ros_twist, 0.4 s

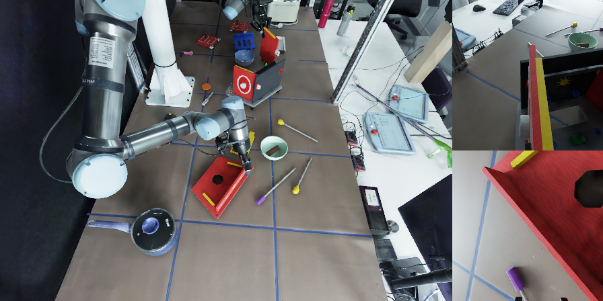R 464 -599 129, 25 -37 -90, -25 87 -43, 41. L 533 196 278, 35 -61 -71, -86 -52 2, 9. Camera 404 -1125 1024, -3 57 -82, 100 7 1

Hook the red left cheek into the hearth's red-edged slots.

right_twist: {linear: {x: 0.000, y: 0.000, z: 0.000}, angular: {x: 0.00, y: 0.00, z: 0.00}}
right_gripper: {position: 0.040}
left_twist: {linear: {x: 0.011, y: -0.017, z: -0.042}, angular: {x: 0.00, y: -0.02, z: 0.01}}
left_gripper: {position: 0.000}
